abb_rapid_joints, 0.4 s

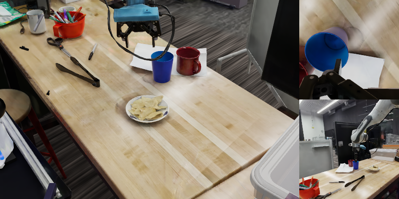R joints 11 6 -12 -128 -1 140 -46, 556 -17 130, 8 -3 -100, -71 70 -8, 88. Camera -95 -855 690, 51 62 -60, 77 -64 0
MoveAbsJ [10.7,6.2,-12.0,-128.3,-1.4,139.8,-46.0], vmax, fine, tool0;
g_MoveTo 88.0;

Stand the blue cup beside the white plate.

MoveAbsJ [10.7,12.6,-12.8,-121.8,-2.0,137.7,-39.2], vmax, fine, tool0;
